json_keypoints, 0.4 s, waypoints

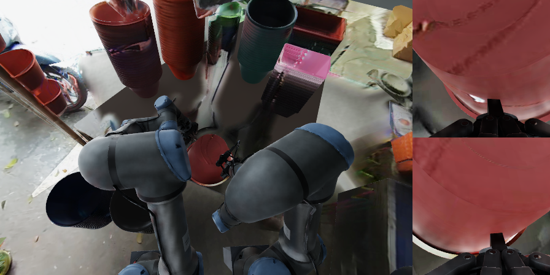R 445 -145 149, 46 12 -88, 67 -70 25, 0. L 611 17 153, -14 -45 -88, -67 70 -25, 0. Camera 126 -4 1070, 47 -4 -88, -4 -100 2
{"right": {"points": [390.3, -158.7, 255.2, 438.5, -137.7, 146.9, 452.0, -151.7, 152.0]}, "left": {"points": [626.9, 71.6, 259.2, 603.9, 24.2, 150.9, 617.4, 10.2, 156.0]}}

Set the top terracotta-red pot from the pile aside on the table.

{"right": {"points": [386.0, -162.6, 258.0, 435.2, -140.7, 150.3, 448.6, -154.7, 155.4]}, "left": {"points": [632.0, 75.4, 257.5, 608.1, 27.4, 149.7, 621.7, 13.4, 154.8]}}
